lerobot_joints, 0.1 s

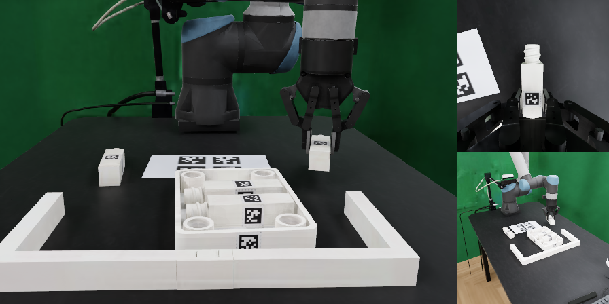R joints -178 -85 135 -140 -90 -158, 382 149 61, 0 0 -100, 33 94 0, 28. Camera 1030 -74 232, -96 12 -27, 12 99 1
{"j1.pos": -177.8, "j2.pos": -85.2, "j3.pos": 135.1, "j4.pos": -139.9, "j5.pos": -90.0, "j6.pos": -158.5, "grip.pos": 33}

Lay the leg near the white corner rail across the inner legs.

{"j1.pos": -177.8, "j2.pos": -85.8, "j3.pos": 134.5, "j4.pos": -138.7, "j5.pos": -90.1, "j6.pos": -160.9, "grip.pos": 0}
